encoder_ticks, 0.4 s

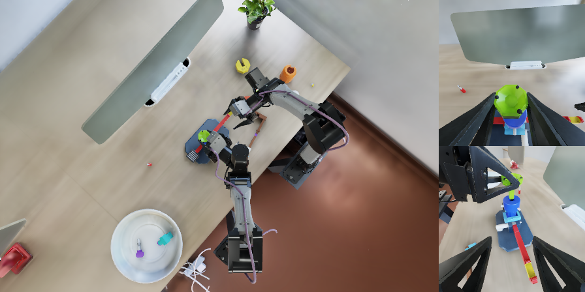R joints -12 102 61 -42 -64 -82, 342 -136 142, 24 87 -43, 97 -26 1, 63. L joints -49 94 45 25 -46 -17, 369 -13 183, 96 1 -29, 0 -100 -3, 44. Camera 240 50 1176, 7 -7 -100, -75 -66 0
1913,3210,2742,1575,1317,1112,63,1494,3121,2563,2327,1521,1859,44

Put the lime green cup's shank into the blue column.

1913,3210,2742,1575,1317,1112,63,1485,3118,2563,2345,1513,1857,0
